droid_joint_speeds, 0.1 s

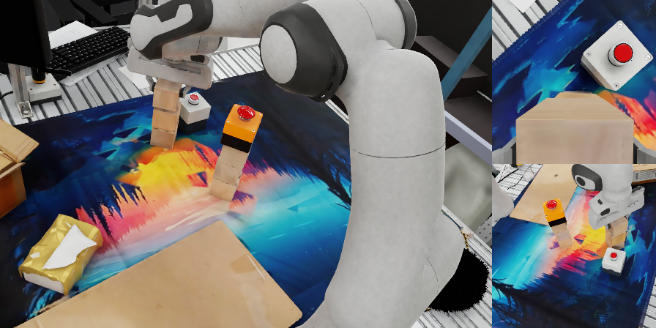R joints 9 32 -10 -99 7 130 79, 666 -1 165, -1 1 -100, -62 -78 0, 58. Camera -73 446 789, 50 -54 -68, -55 -80 23

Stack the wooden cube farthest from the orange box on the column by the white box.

[-0.02, 0.00, 0.02, 0.01, 0.04, -0.03, -0.03, 0.35]
